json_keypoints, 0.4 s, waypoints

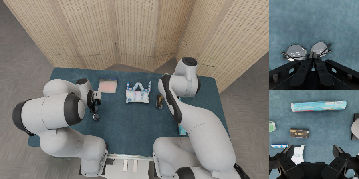R 324 -254 296, -4 1 -100, -100 3 4, 85. L 287 290 52, -23 -4 -97, -96 -17 24, 1. Camera -94 -18 1147, 47 0 -88, 3 -100 1
{"right": {"points": [328.0, -255.5, 415.9, 376.1, -255.7, 294.1, 271.2, -252.8, 297.9]}, "left": {"points": [314.8, 294.9, 168.6, 276.4, 287.9, 54.6, 296.9, 291.6, 49.5]}}

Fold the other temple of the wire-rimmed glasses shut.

{"left": {"points": [321.4, 300.9, 159.1, 280.8, 294.7, 45.9, 300.2, 297.9, 40.5]}}
